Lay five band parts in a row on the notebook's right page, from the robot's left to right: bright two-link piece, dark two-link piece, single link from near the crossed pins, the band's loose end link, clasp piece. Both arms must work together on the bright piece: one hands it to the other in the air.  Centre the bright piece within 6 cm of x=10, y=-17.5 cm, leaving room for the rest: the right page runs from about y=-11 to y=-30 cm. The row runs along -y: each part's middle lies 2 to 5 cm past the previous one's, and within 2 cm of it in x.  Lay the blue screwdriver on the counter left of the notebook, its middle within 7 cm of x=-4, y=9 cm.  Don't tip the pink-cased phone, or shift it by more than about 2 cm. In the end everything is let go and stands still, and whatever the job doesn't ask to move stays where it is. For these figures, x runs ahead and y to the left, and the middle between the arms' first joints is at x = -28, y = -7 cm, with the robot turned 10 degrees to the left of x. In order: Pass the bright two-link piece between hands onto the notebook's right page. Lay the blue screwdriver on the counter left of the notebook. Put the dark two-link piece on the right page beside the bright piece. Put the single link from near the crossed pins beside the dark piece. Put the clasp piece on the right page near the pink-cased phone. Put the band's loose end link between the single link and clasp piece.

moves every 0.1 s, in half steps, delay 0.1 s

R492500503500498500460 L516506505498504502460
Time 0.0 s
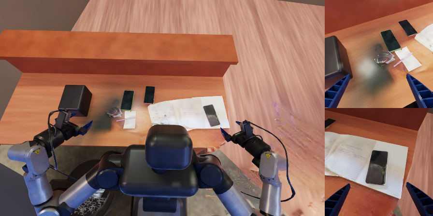C567 R602721318470558576593499538102e599687204 L397697321532561573592500460102e387694220

R484502507502494502460 L529512510498508504460
R469502510502490502460 L555524517493514510460e496462496
R463504512502488502460 L573532523491518511468e492448502
R451504517504484504470 L595546524487522515481
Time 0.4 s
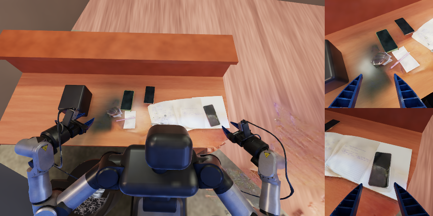C567 R597721319465557575590499543041e601688206 L407701324535565568588503452044e385688223

R445504519506480506486 L604548531487524515493
R435504522506476506500 L612550531487528517500
R428506524504476506500 L612550531487530517500
R424506525506474504500 L614552531487530517500
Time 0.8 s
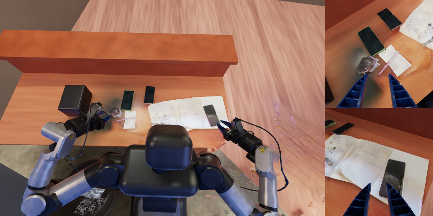C567 R585722324452552570583501556027e605691211 L429711332538575555577508436038e380676237

R422506525506474504500 L612552531487528519500
R422504527506474506500 L612552529487530519500
R420504525506474506500 L612550529487530517500
R422506525506474506500 L610550531487528517500
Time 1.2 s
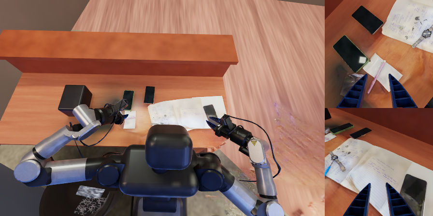C567 R569723329438547562571501570027e611693220 L453721339537584540561511422038e381661266

R422506525506472506500 L608550531489528517500
R426506525506474506500 L608550533489528517500
R430506524506476506500 L610550533487526517500
R439504520504478506500 L610548533487526517500
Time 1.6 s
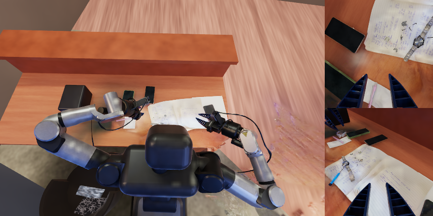C567 R556724334427543553559501581027e617695231 L472730345533590528546511412038e394653294

R445504519504482504500 L608548533487526517500
R455502517504484504500 L591550526491522513500
R461502514502486504500 L573554519491518511500
R473502510502490502500 L540552508494510508500
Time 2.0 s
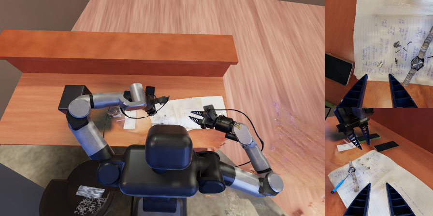C567 R545725337419539544548501588027e620696242 L493740351527595516528508404038e416653314

R480502507502494500500 L516546501
R490502503 L502526498
R498500502 L500510498
hold
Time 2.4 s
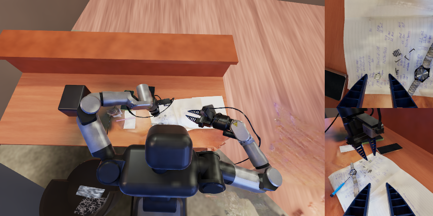C567 R542725338417538541545500590027e620696246 L496747352525596513526506404038e422657319

hold
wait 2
L498504500502510500483
L498506500502518502483
L498506500502518504491
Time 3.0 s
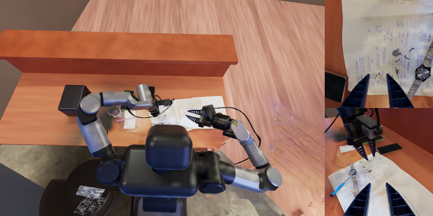C567 R542725339417538541545500590027e620696246 L496748352525596512519508402022e422657319

L498504502502518504500
L498506500502522504500
L498506502502522504500
L500504500502512502500
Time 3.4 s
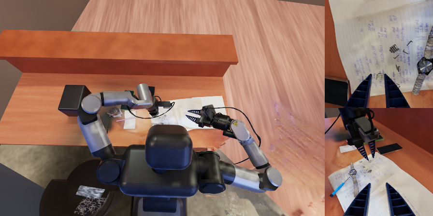C567 R542725339417538541545500590027e620696246 L495749352524597510505509401022e423659320

L498502500502512502500
L498504500502520504500
L498506502502518504500
L500506500500508502500
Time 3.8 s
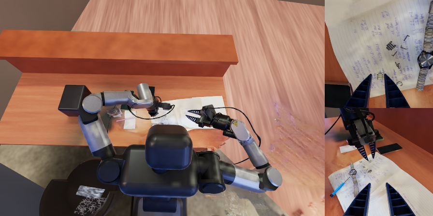C567 R542725338417538541545500590027e620696246 L495750352522597509491511401022e423660320

L498506500
L496506500
L496506500
L498504500
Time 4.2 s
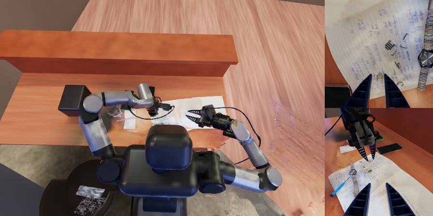C567 R542725338417538541545500590027e620696246 L495751352522597508490511401022e423660321

L498504500
L496506500
L496506500e492512502
L496506500e492514502
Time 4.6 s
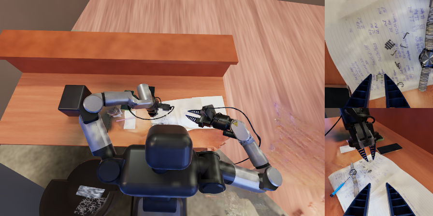C567 R542725338417538541545500590027e620696246 L494752352522597508490511401022e423661321

hold
L496504500
L496504500
L496506500
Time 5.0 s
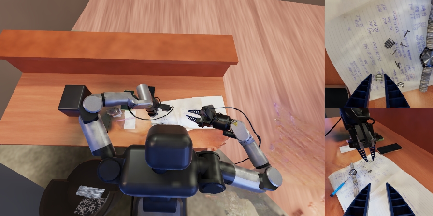C567 R542725338417538541545500590027e620696246 L494753352522597508490511401022e422663321

L496506500
L496504500
L496504500
L496506500
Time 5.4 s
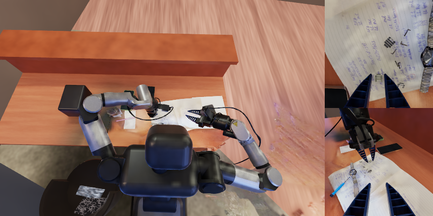C567 R542725338417538541545500590027e620696246 L493754352522597508490511401022e422663321

L494506500
L494506500
L496504500
L498504500
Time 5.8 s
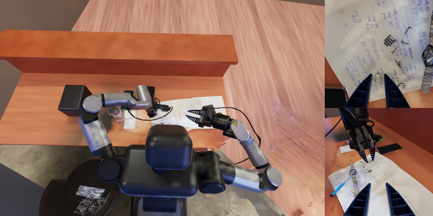C567 R542725338417538541545500590027e620696246 L493755352522597508490511401022e421664321

L496506500
L496508500
L500500500
hold
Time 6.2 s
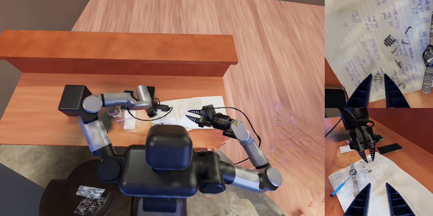C567 R542725338417538541545500590027e620696246 L493755352522597508490511401022e421664321

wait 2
L500504500500500500478
L500506500500500500478
L498504500500500500489
L498504500500500500489
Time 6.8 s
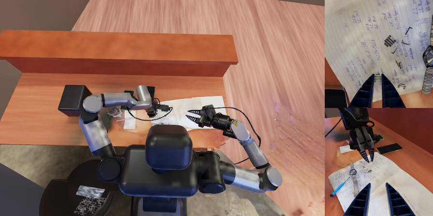C567 R542725338417538541545500590027e620696246 L493755352523597509490511401012e421664321

L498504500500500500489
L498504498
L498504498
L498504498
L498504498
L498504498
L498504498
L498504498
R492502500 L498486498
R484502501 L498468498
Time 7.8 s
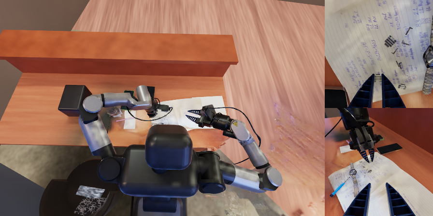C567 R542725339417538541545500589027e620696247 L493755352522597509490511401012e421664321

R474502502 L504452498496492498490
R468502504502498502500 L508448498494482498490
R460504504 L508460500488466495490
R454506503 L508472500484456493490
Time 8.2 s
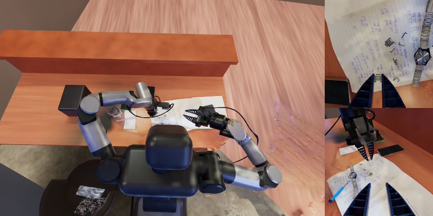C567 R536726340417537542545500589027e621696250 L494746351523597506505505400012e421660320

R446504503 L504478500482452493490
R440504504502498502500 L506476500480450493490
R434506504 L508476500480450493490
R430506504 L508476498482452493490
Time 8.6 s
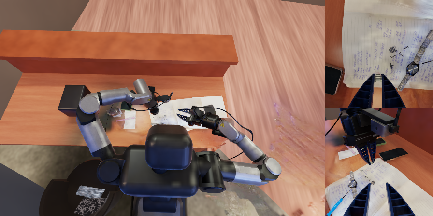C567 R524728342417536542545501589027e621694258 L495742350527596501541489409012e421659319

R432506504502496502500 L508478497482452493490
R436506504 L508478498480452493490
R445506507 L508478498480452493490
R451504507 L506478500482452493490
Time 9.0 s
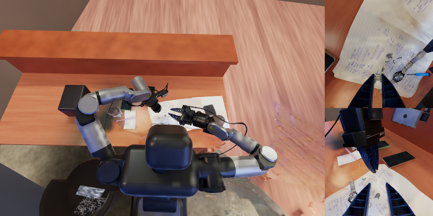C567 R513730344416535542545501589027e621694268 L497739349531595498566476429012e421657319

R459504510 L506482500486460493490
R465504510 L504484498488466495490
R475506508 L504488496490476497490
R482504507 L502490498494484498490
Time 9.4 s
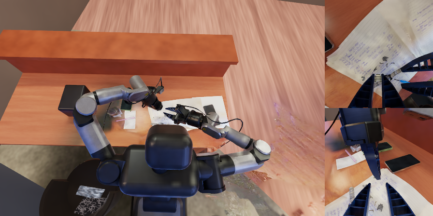C567 R506731345416535541544500590027e618698275 L498735349536593497582467453012e420656317

R490502503 L500496500496492498490
R496500502 L500498500
R498500500
hold
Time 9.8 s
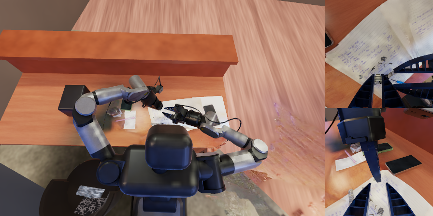C567 R504732346416535541544500590027e617700276 L499735349537593497584465459012e419655317

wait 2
R488506503
R476512507
R473512508
R475510508
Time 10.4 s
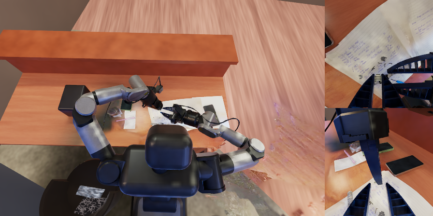C567 R501734347416535541544500590027e614705278 L499735349537593497584465459012e419655317

R477508509
R477508511
R486504507
R496500502
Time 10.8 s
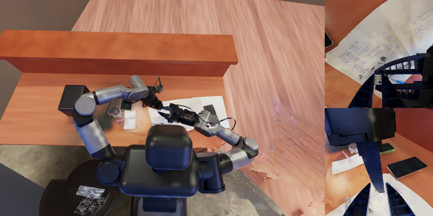C567 R497735349416535541544500590027e611710281 L499735349537593497584465459012e419655317

R500500500500502500473
R500500500500502500473
R498498498500500502485
R500498498500498502486
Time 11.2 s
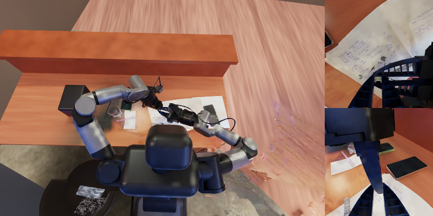C567 R497736349416535542545500590015e611711281 L498735349537593497584465459012e419655317

R500498500502500500486
hold
hold
hold
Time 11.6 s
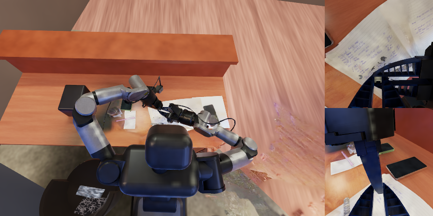C567 R497736349416535542545499589015e611711281 L499735349537593497584465458012e419655317

hold
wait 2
L500500500500500500515
L500500500500500500515
L500500500500500500511
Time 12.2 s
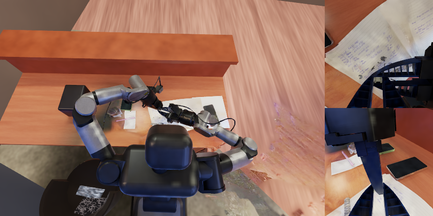C567 R497735349416534542544500590015e611711281 L499735349537593497584465459024e419655317

hold
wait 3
L494482498
L488466495
R516506495 L495470490506516498500
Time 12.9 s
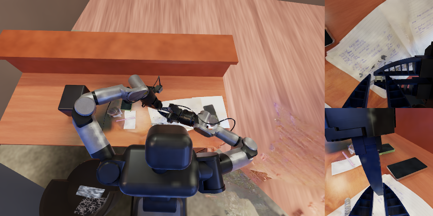C567 R497735349416534542544499590015e612709280 L497732348537593497584465459025e419655317

R533512488 L501486482512532499500
R563518492498496498490 L506498474514544501500
R582520499496492496490 L508504472516550501500
R615528515497494490490 L510510469516552499500
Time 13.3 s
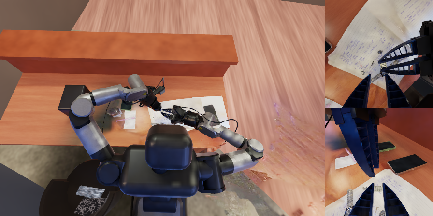C567 R506738347414535538540500591015e616704275 L498730345536593496568471432025e418654316

R631526518497492490490 L512514465516552499500
R623522520496494494490 L514514465518552501500
R605520519496496496490 L514514463518554501500
R571522512 L514514463516552499500
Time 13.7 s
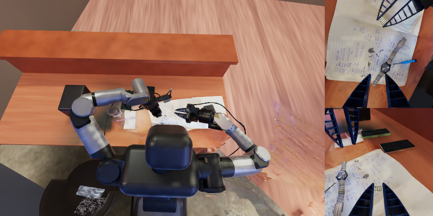C567 R530743349414541531533500594015e618703268 L500733338533594495535482408025e418655317

R549524511498498496490 L514514465516552499500
R526526504 L514514465516552501500
R516524505 L514514465516552501500
R506526500 L512514465516554499500
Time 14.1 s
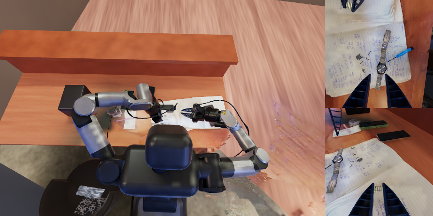C567 R536747350415543530533500595015e617705267 L503735332531595494503493400025e419656318

R502530500 L512514465516554499500
R500518498 L512514465516552501500
R498506498 L514514465516552501500
R498500500500500500514 L514514465516552499500
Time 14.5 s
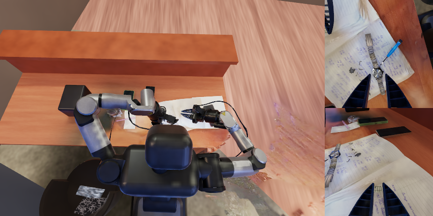C567 R537752350415543530533500594015e616707267 L505738326529596494464506407025e422657319

R500500500500500500509 L514514463518552499500
R500500500500500500506 L512514465518552501500
L512514467516554501500
L512516475514546499500
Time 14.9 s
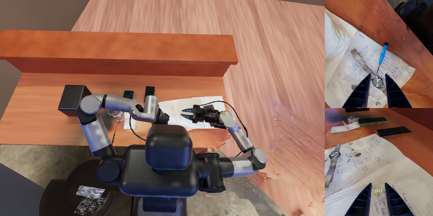C567 R537751350415543530533500594024e616707267 L508741319527596496428518433025e425658321

L511518477510536499500
L511528481506520500500
L511536487
L505524490
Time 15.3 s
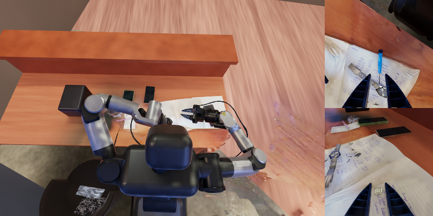C567 R537751350415543530533500594024e616707267 L511746316527596498418522446025e428660322

L500508494
L500502496
L500502496
L498502496e502492498
hold
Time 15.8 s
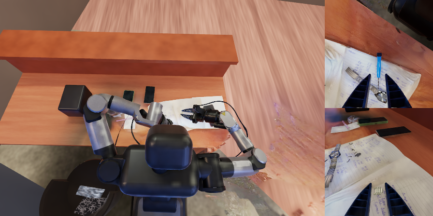C567 R537751350415543530533500594024e616707267 L511748315527596497418521446025e430660323

hold
hold
hold
R502484498 L504512500498502500500
R502468498 L508524500498504500500
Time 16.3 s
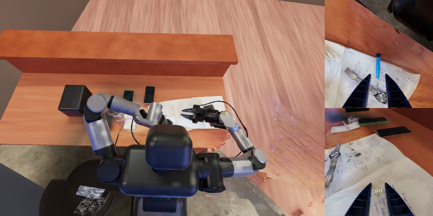C567 R537751350415543530533500594024e617706267 L511748315527596497418521447025e430660323

R500462500497498488500 L508528500500504502500
R496466500493496476500 L508526500500504502500
R490468501490492461500 L508522500
R488472499487492451500 L506520500
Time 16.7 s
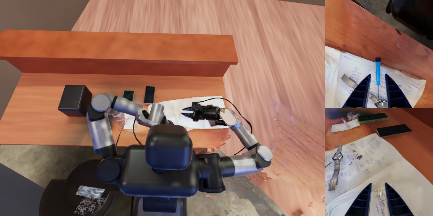C567 R537745350423558525532502595024e618696273 L512753315526597496416520449025e433663324

R488470501491490455500 L504512500
R486472503494490462500 L500506500
R486480503496492474500 L500502502500500500475
R486482503497494482500 L500502502500500500475
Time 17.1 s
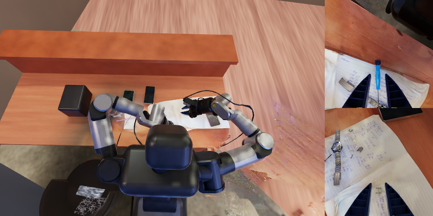C567 R535741350441579516527500596024e616687286 L513755315526597496416520450012e434664324

R494492504499498490500 L502500500500500500488
R496494502 L502500502500500500493
L500500502500500500493
L500500500500500500493
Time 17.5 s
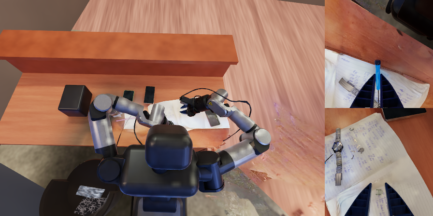C567 R535740350445582515526500596024e614686290 L513755315526597496416520450008e433664324

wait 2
R498500500500494496500 L498484500
R496500500500488492500 L496466500
R494500504503480484500 L482460505500488498493
R492500503503474478500 L465464508498476498493
